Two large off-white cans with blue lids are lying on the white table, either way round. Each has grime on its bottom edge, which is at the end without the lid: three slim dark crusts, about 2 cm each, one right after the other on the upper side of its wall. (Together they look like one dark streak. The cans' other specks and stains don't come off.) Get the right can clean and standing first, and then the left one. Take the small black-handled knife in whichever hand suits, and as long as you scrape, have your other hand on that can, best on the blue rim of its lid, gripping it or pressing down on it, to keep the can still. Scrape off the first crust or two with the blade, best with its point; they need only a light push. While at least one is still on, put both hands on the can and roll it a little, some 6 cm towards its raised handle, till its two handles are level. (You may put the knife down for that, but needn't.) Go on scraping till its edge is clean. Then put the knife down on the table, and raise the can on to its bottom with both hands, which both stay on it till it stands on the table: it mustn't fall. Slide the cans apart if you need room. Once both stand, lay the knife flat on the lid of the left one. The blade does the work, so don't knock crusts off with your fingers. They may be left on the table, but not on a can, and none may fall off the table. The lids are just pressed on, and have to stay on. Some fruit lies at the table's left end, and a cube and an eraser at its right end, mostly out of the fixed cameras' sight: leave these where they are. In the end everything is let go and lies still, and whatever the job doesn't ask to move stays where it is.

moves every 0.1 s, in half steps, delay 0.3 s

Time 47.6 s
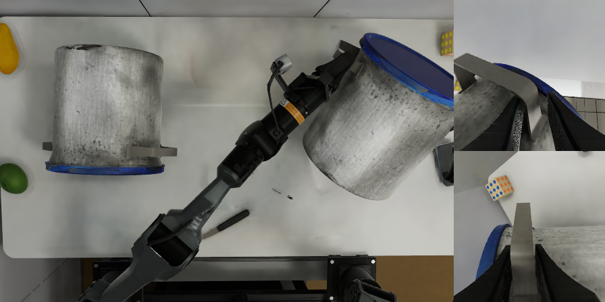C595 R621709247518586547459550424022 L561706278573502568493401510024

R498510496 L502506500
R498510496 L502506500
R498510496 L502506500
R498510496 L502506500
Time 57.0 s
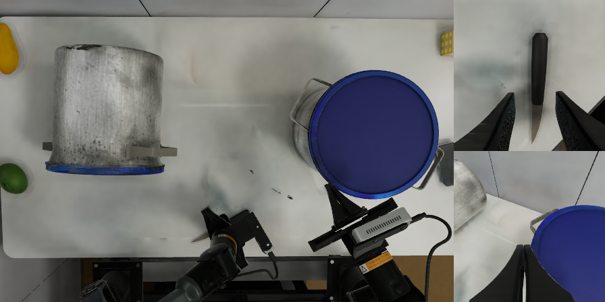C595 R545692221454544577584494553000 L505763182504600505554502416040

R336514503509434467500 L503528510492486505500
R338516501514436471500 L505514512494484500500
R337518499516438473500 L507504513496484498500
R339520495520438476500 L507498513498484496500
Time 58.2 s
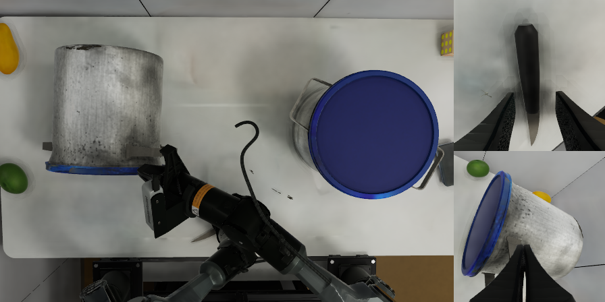C595 R460698226420553528490442581000 L505771180491599495549500413040

R429512486524472500500
R451512486518478501500
R463510485514480499500
R481508487506486498500
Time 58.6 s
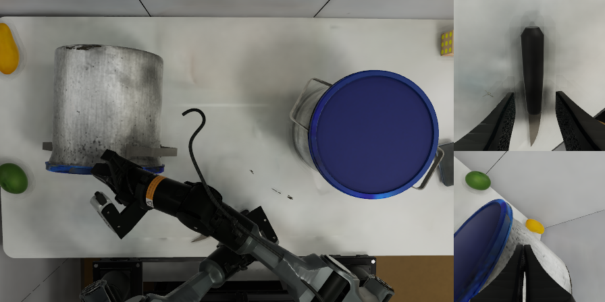C595 R440701225414547520474426562000 L505770181491599495552500414040

R493506489500492496500
R503504490496496496500
R505502490496496496500
R505502492496496496500
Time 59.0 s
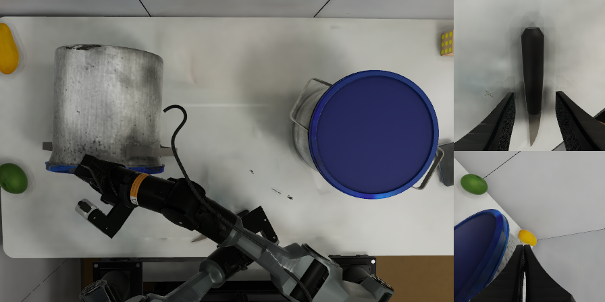C595 R433702224412544517470420553000 L505770181491599495552500414040

R505502492496496496500
R506502494
R504502496
hold
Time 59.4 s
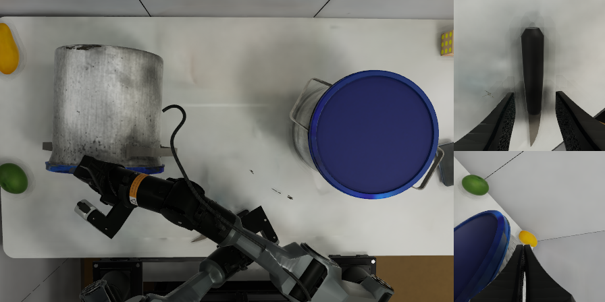C595 R433702224412545516469421553000 L505770181491599495552500414040

hold
hold
hold
R502514500498500498500 L500508500
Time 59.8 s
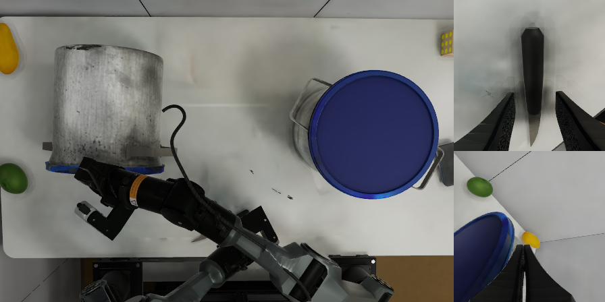C595 R433703223412546515468422553000 L505770181491599495552500414040

R502528500496500494500 L500518500
R502534500496500494500 L500522500
R502532500498500494500 L498522500
R500534500498500494500 L498514498500500500461
R500530502498500494500 L496510498500500500461
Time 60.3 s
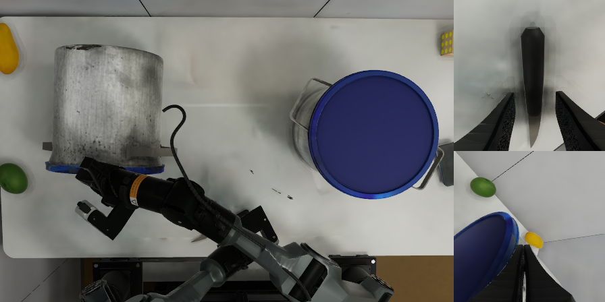C595 R433705222413547514467423554000 L505772181491599495552500414040

R498530502 L494506496500500500476
R498534502498502494500 L494504496500500500484
R498530502 L494504496500500500484
R498522504 L494504496500500500484
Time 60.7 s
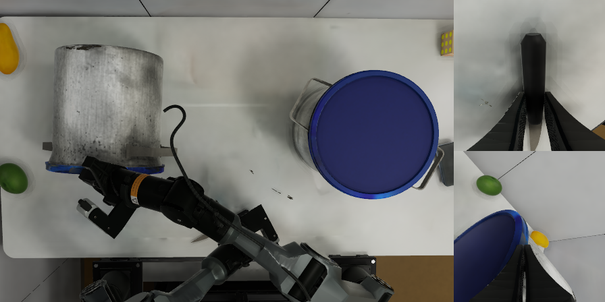C595 R434708222414549512465425556000 L506773181491599495552500414018

R500520506 L496474498504500494490
R500518506 L496444498507500485490
R500520506 L483412493512496473490
R500520506 L475392492515492461490
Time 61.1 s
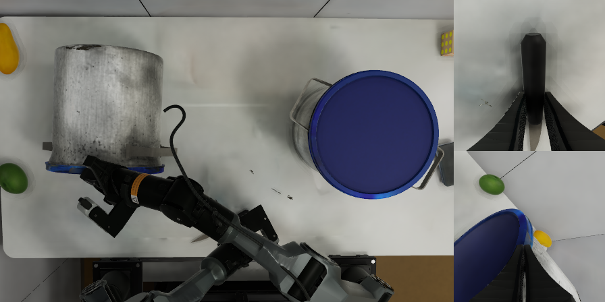C595 R434710222414550512464426557000 L506773181492600495552500414018

R500518506 L463386491516486455490
R500518504 L457388489516482453490
R500516500 L455384489516480453490
R500516500 L455382491516478453490
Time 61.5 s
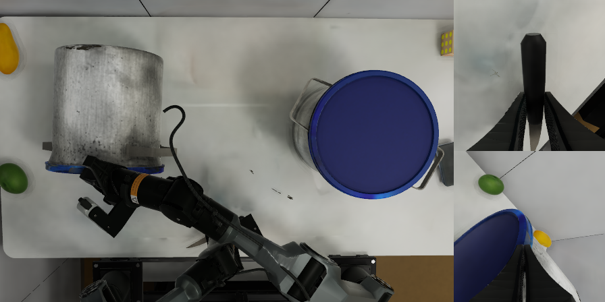C595 R434710222414550512465425557000 L502761179506600501554498416018

R502514500 L454372496514472451490
R502514502 L450364498510468451490
R502514500 L444354498508464449490
R502514500 L440346501506460449490
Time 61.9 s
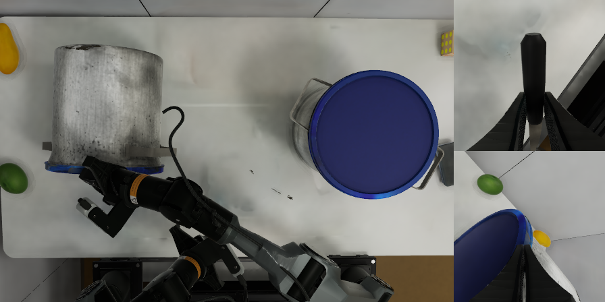C595 R433710222414550513465425556000 L494742178531594513562490422018

R502512500 L440340507506456449490
R502512500 L443332515508452451490
R502512500 L444332524509450455490
R502512500 L442334533509448457490
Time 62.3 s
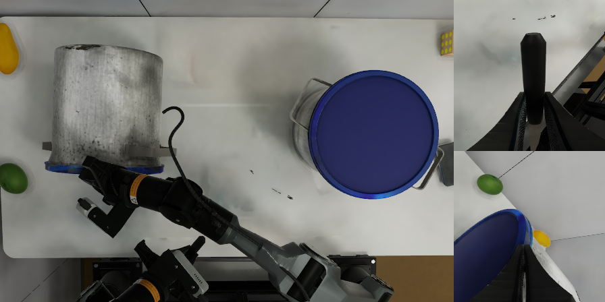C595 R433710222414550513465425556000 L484719179551582527573475436018

R502512500 L441338545511446461490
R502512500 L444342555513446465490
R502512500 L443350569514448469490
R502512500 L442360581512450471490
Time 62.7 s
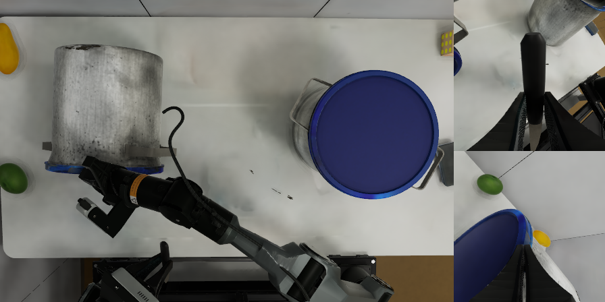C595 R433710222414550513465425556000 L474693185558565548581457460018

R502512500 L439378597508454469490
R502512500 L438388607510460469490
R502512500 L435408619510468469490
R502512500 L434422628512474471490
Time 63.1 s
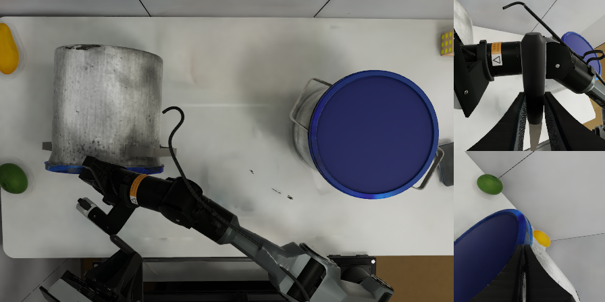C595 R433710222414550513465425556000 L464669197550551570581444483018

R502512500 L429446638514480475490
R502512500 L423464644517482481490
R502512500 L419490643519488492490
R502512500 L419508641520490502490
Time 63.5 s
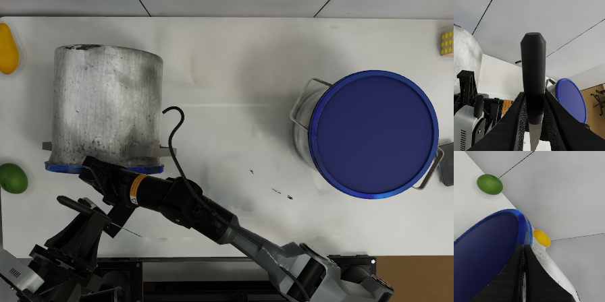C595 R433710222414550513465425556000 L453656217542541581572431498018

R502512500 L418530635521492514490
R502512500 L418538631524494524490
R502512500 L420550625522494530490
R502512500 L419558623521492534490
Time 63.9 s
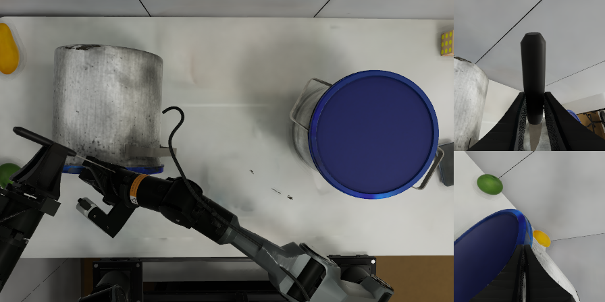C595 R433710222414550513465425556000 L439659242538535586567426500018

R502512500 L425564618519492539490
R502512500 L427568616517490543490
R502512500 L436566603515492543490
R502512500 L447562592513492543490
